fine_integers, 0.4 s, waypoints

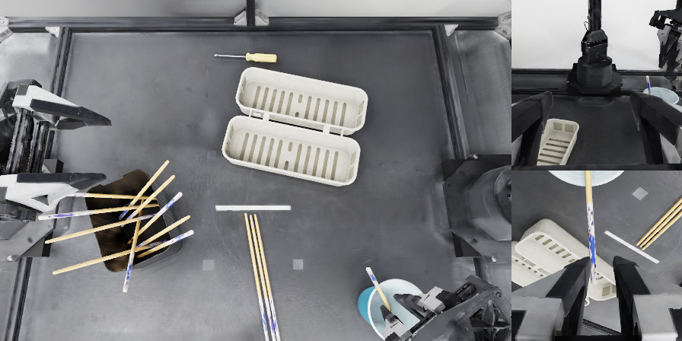R -162 -180 223, 33 12 -94, -60 79 -12, 16. L 7 168 334, 2 -100 4, -100 -2 2, 57. Camera -123 -4 691, 28 0 -96, 0 -100 0
-16243,-17953,22280,-9154,26287,-3,1561,670,16752,33403,12046,-11541,12235,5680

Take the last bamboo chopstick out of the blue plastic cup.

-12110,-16726,17917,-9243,24788,540,1706,672,16749,33422,12039,-11522,12236,5680
